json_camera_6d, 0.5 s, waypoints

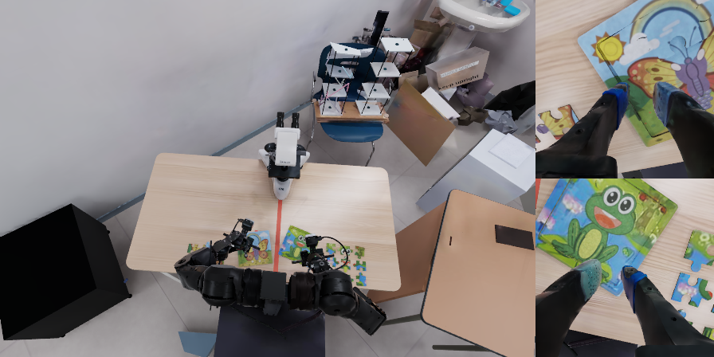R 170 307 1220, -8 -4 100, 99 -15 7, 20. L -104 285 1290, 6 28 96, 93 34 -16, 20. Camera 1319, 1 -46 -89
{"right": {"position": [0.170, 0.307, 1.220], "rotation": [-0.145, -0.988, -0.054, 0.986, -0.148, 0.073], "gripper": 0.020}, "left": {"position": [-0.104, 0.285, 1.290], "rotation": [0.374, -0.896, 0.238, 0.926, 0.344, -0.157], "gripper": 0.020}}

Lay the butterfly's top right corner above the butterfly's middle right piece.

{"right": {"position": [0.170, 0.307, 1.220], "rotation": [-0.144, -0.988, -0.053, 0.986, -0.148, 0.074], "gripper": 0.021}, "left": {"position": [-0.018, 0.285, 1.301], "rotation": [-0.080, -0.961, 0.263, 0.996, -0.070, 0.047], "gripper": 0.020}}
